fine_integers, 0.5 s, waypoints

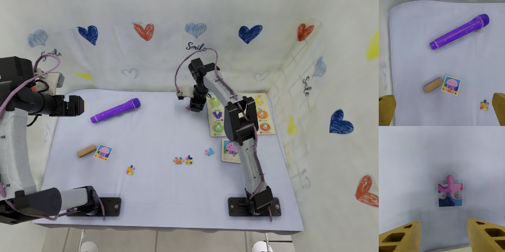R 450 -84 50, 3 20 -98, 100 -9 1, 43. L 268 352 308, 47 0 -89, 1 -100 1, 94. Camera -114 -46 907, 46 -1 -89, 0 -100 1
44964,-8366,4984,-22228,-20258,-2392,4322,26773,35220,30786,30431,163,7511,9440

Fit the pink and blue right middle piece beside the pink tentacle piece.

45955,-7413,3894,-22363,-20100,-1915,4366,26764,35223,30782,30430,164,7504,9440
